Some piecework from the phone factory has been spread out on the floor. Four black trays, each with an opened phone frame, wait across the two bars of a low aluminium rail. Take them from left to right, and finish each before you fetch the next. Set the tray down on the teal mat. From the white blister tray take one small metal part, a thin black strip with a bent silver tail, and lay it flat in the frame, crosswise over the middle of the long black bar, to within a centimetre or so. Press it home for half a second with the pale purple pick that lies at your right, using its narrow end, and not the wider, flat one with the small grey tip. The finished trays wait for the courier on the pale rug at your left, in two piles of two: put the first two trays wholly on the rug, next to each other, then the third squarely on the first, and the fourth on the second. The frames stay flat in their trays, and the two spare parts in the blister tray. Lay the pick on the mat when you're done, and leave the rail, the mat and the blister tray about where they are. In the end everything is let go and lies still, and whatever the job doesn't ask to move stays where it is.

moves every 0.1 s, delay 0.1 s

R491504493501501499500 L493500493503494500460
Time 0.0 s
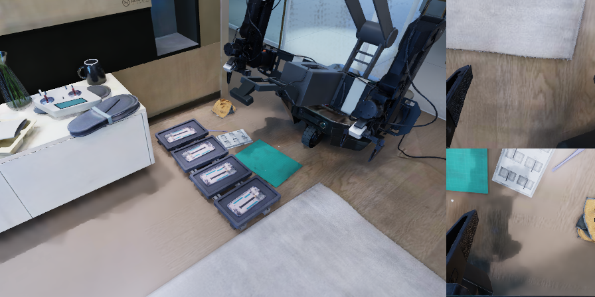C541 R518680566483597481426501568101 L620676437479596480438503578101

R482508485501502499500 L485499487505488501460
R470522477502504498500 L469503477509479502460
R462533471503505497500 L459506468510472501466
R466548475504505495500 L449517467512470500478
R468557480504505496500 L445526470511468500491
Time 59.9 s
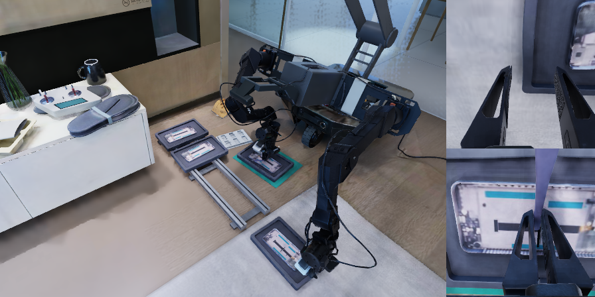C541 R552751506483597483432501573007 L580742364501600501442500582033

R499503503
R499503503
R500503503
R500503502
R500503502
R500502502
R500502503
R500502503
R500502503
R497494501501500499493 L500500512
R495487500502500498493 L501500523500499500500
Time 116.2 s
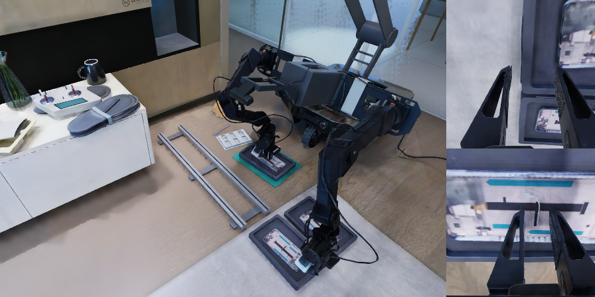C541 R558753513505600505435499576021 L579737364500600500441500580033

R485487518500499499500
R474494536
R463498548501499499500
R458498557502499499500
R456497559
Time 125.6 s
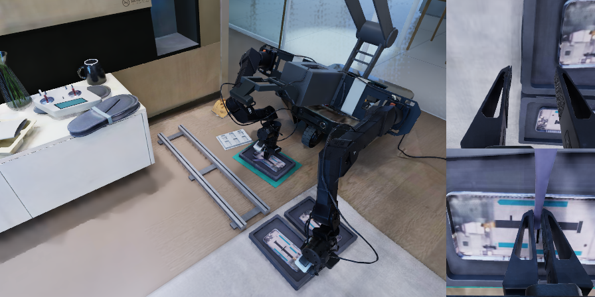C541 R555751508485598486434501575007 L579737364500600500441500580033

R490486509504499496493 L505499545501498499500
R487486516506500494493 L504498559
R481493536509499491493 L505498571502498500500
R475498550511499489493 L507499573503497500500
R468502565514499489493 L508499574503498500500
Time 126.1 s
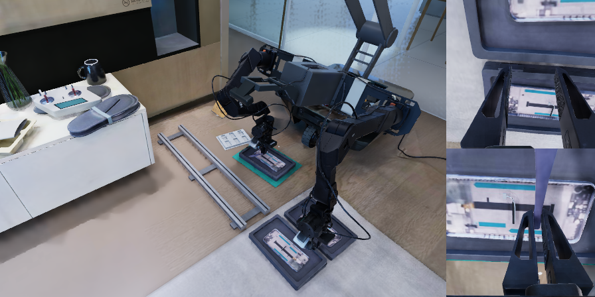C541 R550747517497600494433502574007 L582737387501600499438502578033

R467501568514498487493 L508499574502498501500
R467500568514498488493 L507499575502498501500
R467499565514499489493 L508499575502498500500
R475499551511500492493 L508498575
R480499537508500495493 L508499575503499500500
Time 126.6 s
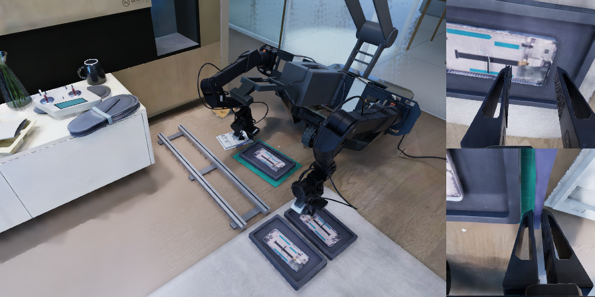C541 R537749547519597515431502573007 L585737420501600498434502575033

R490499519505500498493 L508501576504499500500
R495498507 L505502575503499500500
R498498501 L501504575
R499499501 L498506576
L494508574503500500500
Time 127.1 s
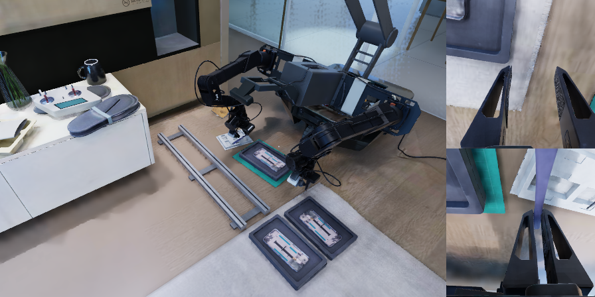C541 R534749554523595521431501573007 L586738454501600498432502573033

L490509573
L484511567
L482512563
L485510548
L488507535
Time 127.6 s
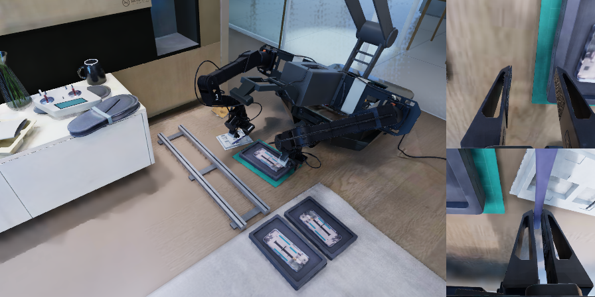C541 R534749554523595521431500573007 L581743486501600500431501573033

L493503517
L495501506
hold
hold
hold
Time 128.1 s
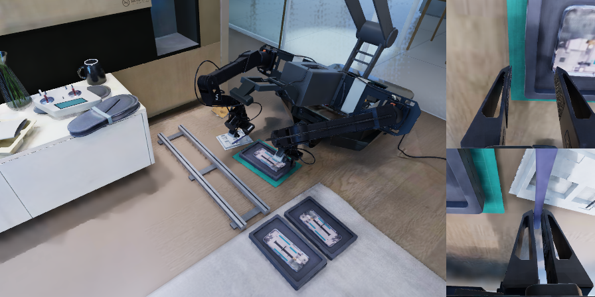C541 R534749555523595521431500573007 L579745492501600501432500573033

hold
L500508501
L500517501499499500500
L501524501
L501527499
L500521498
L500515498
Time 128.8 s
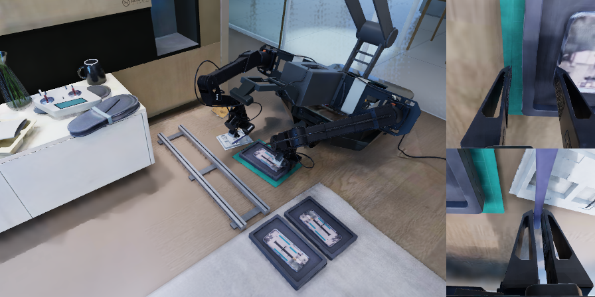C541 R534749555523595521431500573007 L579753493501600500431501573033

L499507499
L499503499
hold
hold
L500501499501499500467
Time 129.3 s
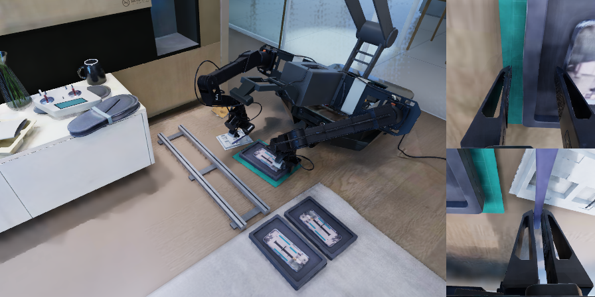C541 R534748555523595521431500573007 L579756493501600500431501572033

L500501499501499500467
L499501499500500500481
L499500499500500500490
L499500499500499500491
L499500500500499500491
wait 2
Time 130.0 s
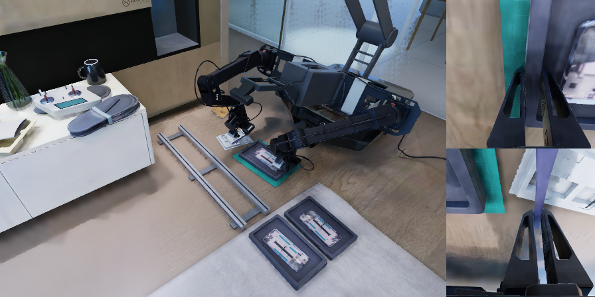C541 R534748555523595521431500573007 L580756493501600501431500572010

hold
hold
L502488497
L504477494
L512470482
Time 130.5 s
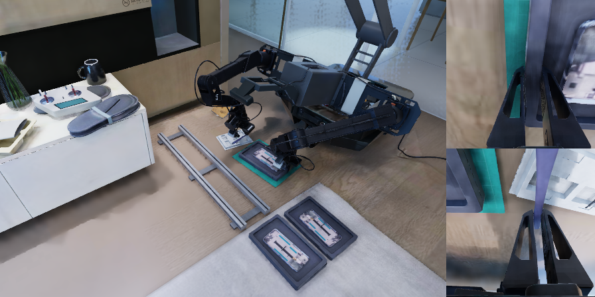C541 R534748555523595521431500573007 L580754492502600500430501571010

L517469477
L529478461
L536487448
R507500490 L542492438
R514501481 L541491438
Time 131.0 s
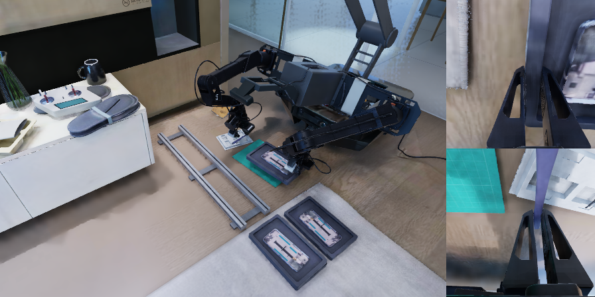C541 R533748555522595522432499573007 L590745474500600501430499571010

R525502467 L538491437499502499491
R530503461 L535492434499503499491
R532504461498498498493 L528493431499503499491
R529506463498499498493 L523494429499503498491
R520515475 L516495428498504499491
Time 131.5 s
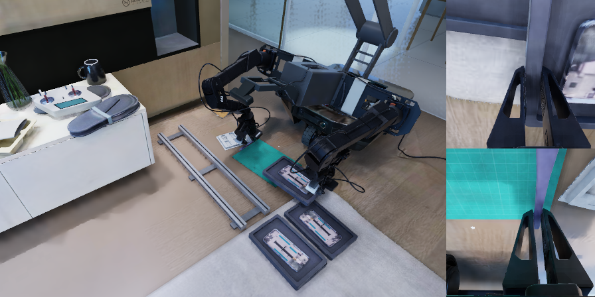C541 R543750541521595522432498573007 L605742443500600502433498574010

R512525486 L510497426497505500491
R506524495 L505499427498505500491
R502519500 L503499430498505500491
R501510500 L500499445498505500491
R501505500 L500499461498504500491
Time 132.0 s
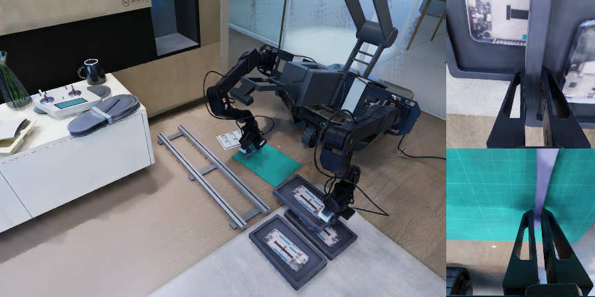C541 R548758535522595521432500573007 L609742410501600501439500579010

R502502500 L500499483
R502501500 L500499495
L501499502
L500499502
L500499502
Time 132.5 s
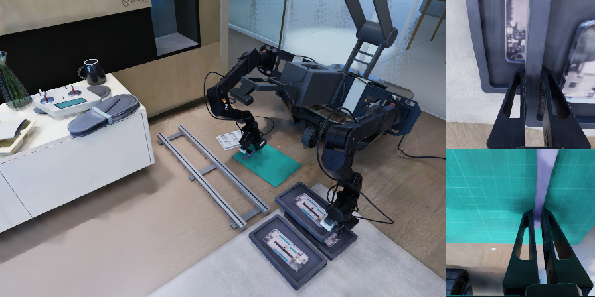C541 R548758535522595521432500573007 L609742402501600500441501581010

L500499502
L500499502
hold
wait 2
R500500500500500500533 L507501492
R500499500500500500533 L514502483
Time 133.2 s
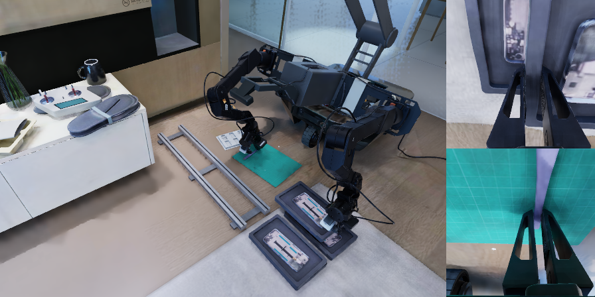C541 R548758535522595521432500573011 L609742402500600501442500581010

R500488500500500500524 L521504471
R500477500500500500506 L524506468499498499491
R491466502498501501500 L517512476
R484461503497502502500 L509518486
R468464509496505506500 L503518496
